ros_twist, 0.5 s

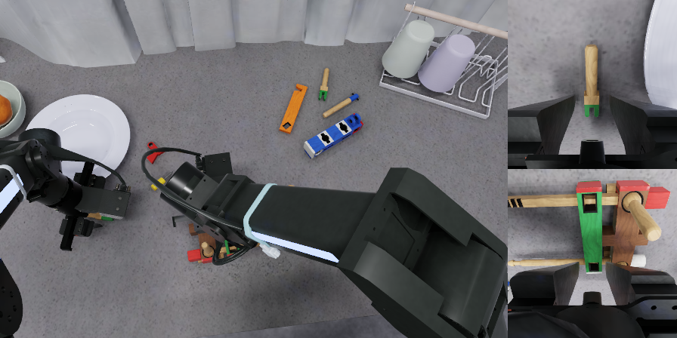R 359 -5 77, 33 -4 -94, 13 99 0, 33. L 442 238 13, -6 -15 -99, 92 -38 0, 41. Camera 157 6 756, 36 -11 -92, -29 -96 1

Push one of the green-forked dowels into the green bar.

right_twist: {linear: {x: 0.000, y: 0.000, z: 0.000}, angular: {x: 0.00, y: 0.00, z: 0.00}}
right_gripper: {position: 0.032}
left_twist: {linear: {x: 0.001, y: 0.001, z: -0.001}, angular: {x: 0.00, y: 0.00, z: -0.01}}
left_gripper: {position: 0.000}
